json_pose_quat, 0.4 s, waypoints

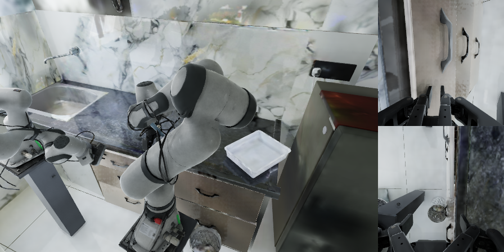R 238 -259 159, -1 -1 -100, 99 14 -1, 89. L 198 128 -49, 57 10 -82, -81 -10 -57, 20. Camera -370 -802 896, 70 39 -60, 48 -87 -1
{"right": {"position": [0.238, -0.259, 0.159], "rotation": [0.001, 0.656, 0.755, -0.005], "gripper": 0.089}, "left": {"position": [0.198, 0.128, -0.049], "rotation": [0.233, -0.718, 0.627, -0.191], "gripper": 0.020}}

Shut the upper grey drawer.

{"right": {"position": [0.237, -0.259, 0.159]}, "left": {"position": [0.219, 0.132, -0.047], "rotation": [0.228, -0.718, 0.628, -0.195]}}
